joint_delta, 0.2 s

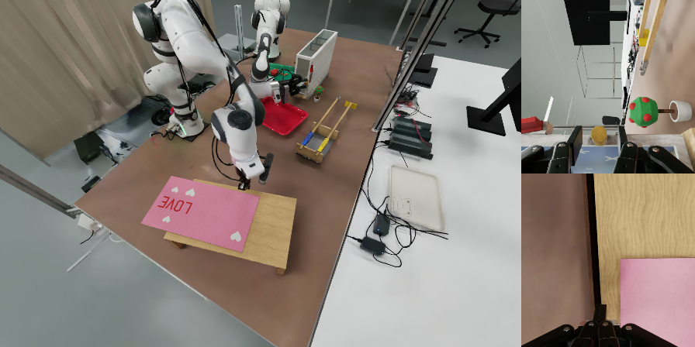R joints -16 23 -10 -109 4 130 -42, 565 -792 147, -2 -1 -100, 24 -97 0, 0. L joints -66 75 -10 -52 85 68 -39, 491 24 149, 73 68 -1, -1 0 -100, 42. Camera 846 -1158 864, -30 51 -81, 87 48 -2

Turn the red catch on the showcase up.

R493521502518512510496500 L500500500500500500500501
